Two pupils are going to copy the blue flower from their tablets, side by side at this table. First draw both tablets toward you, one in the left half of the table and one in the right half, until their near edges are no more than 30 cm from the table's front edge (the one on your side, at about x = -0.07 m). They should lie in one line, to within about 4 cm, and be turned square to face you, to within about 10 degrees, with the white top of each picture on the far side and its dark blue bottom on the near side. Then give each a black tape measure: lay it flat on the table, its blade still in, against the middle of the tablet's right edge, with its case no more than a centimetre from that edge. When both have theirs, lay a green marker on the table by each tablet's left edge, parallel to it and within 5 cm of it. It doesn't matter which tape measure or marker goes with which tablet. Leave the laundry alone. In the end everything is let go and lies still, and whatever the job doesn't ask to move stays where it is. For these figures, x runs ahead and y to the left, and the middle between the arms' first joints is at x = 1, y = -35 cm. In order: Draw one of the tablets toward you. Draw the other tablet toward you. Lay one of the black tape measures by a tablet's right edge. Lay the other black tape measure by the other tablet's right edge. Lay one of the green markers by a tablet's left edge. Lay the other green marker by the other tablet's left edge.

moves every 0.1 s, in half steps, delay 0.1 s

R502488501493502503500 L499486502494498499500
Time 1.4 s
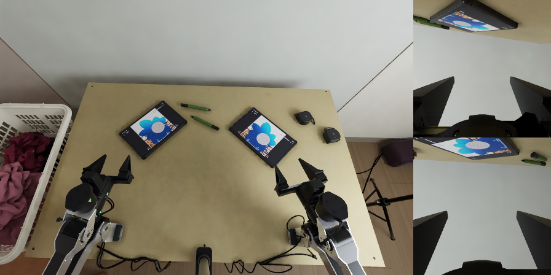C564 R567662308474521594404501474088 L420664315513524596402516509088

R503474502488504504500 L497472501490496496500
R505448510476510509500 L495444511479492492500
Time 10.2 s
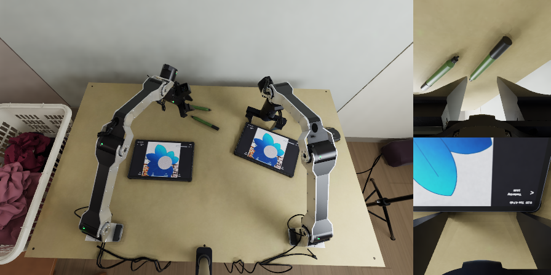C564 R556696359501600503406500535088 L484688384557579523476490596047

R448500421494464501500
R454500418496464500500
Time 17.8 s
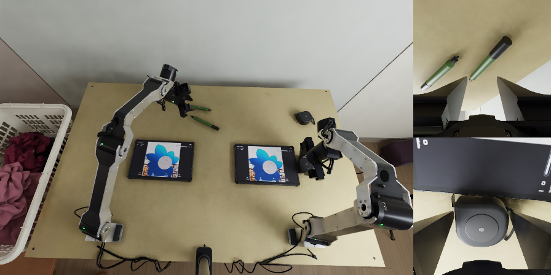C564 R596695315501600500496501600072 L484688384557579523476490596047

R501460498
R506436520502484501500
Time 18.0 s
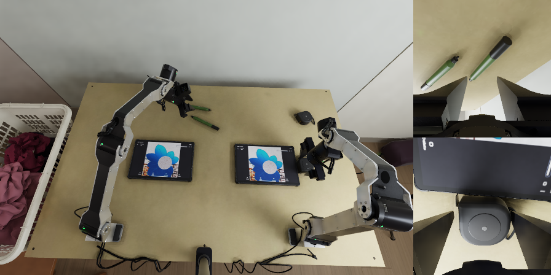C564 R596692314500600498496502600072 L484688384557579523476490596047

R510422537504470500500
R518442565507448500500
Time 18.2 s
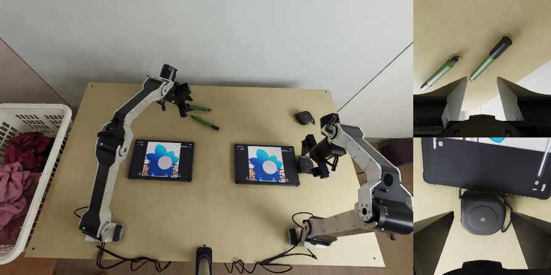C564 R596685317500600499485501599072 L484688384557579523476490596047

R522472582506432501500
R524496587502428501505
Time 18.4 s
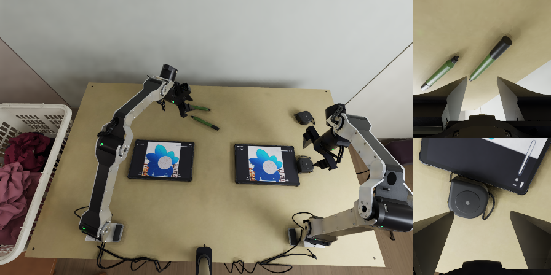C564 R598681324500600503460498592072 L484688384557579523476490596047

R525506586501428498505
R525508586503428499505
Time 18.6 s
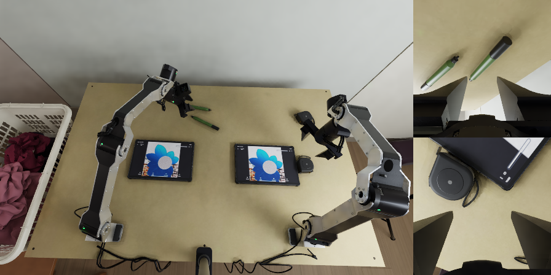C564 R601681335500600504432497573077 L484688384557579523476490596047

R525508586503428499500
R526508587501428498500
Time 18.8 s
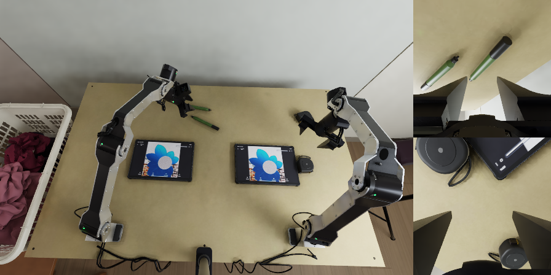C564 R602681341499600505418497558079 L484688384557579523476490596047

R526508587502426497500
R526508587504428498500
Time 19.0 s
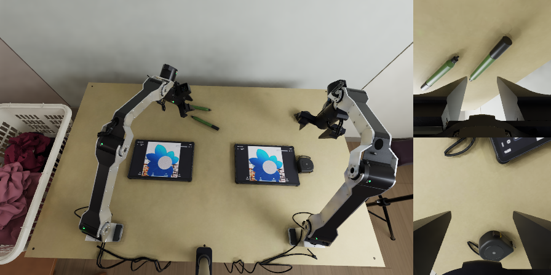C564 R605681349499600506406497533079 L484688384557579523476490596047

R525508586504428498500
R525508581502432497505
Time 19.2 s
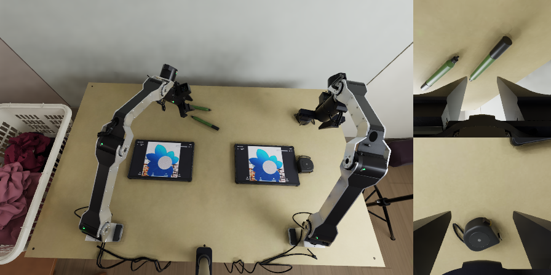C564 R607681357498600507400498506079 L484688384557579523476490596047

R523510577502438497505
R518512558501456498500
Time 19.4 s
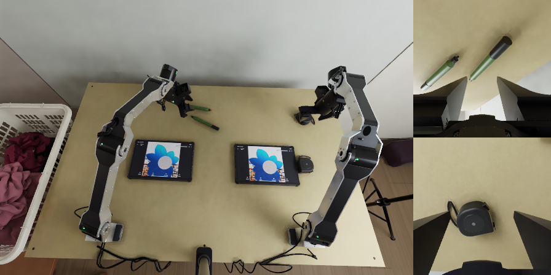C564 R609681364498600508402499482083 L484688384557579523476490596047

R515512540501472498500
R510508518500486500500
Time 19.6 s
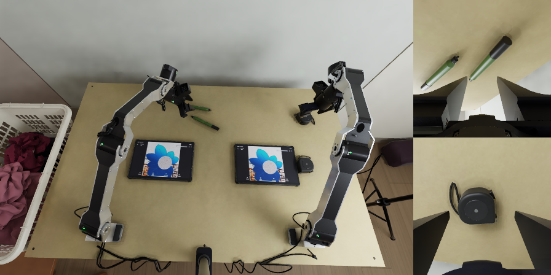C564 R610682369498600508404500472083 L484688384557579523476490596047

R507504507
R504502500
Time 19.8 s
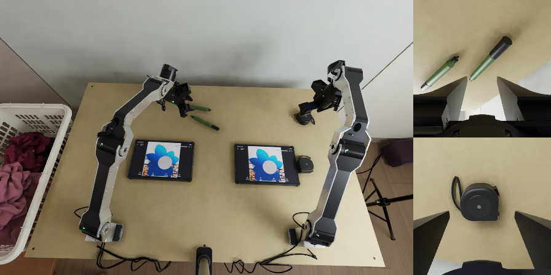C564 R610682370497600508404500471083 L484688384557579523476490596047

hold
hold
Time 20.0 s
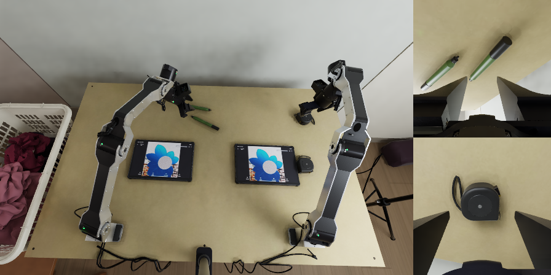C564 R610682370497600508404500471083 L484688384557579523476490596047

R502502497
hold
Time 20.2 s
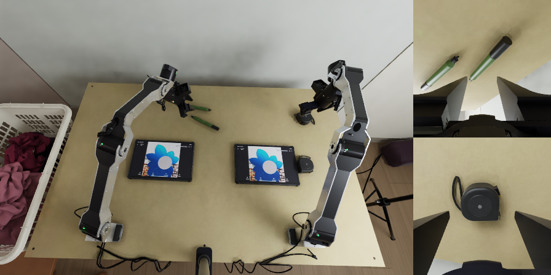C564 R610682370497600508404500470083 L484688384557579523476490596047

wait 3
R501514503
R501530503
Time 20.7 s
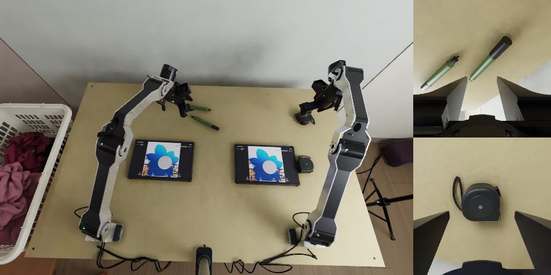C564 R610682370497600508404500470083 L484688384557579523476490596047

R500548504500500500495
R496560502500500500495
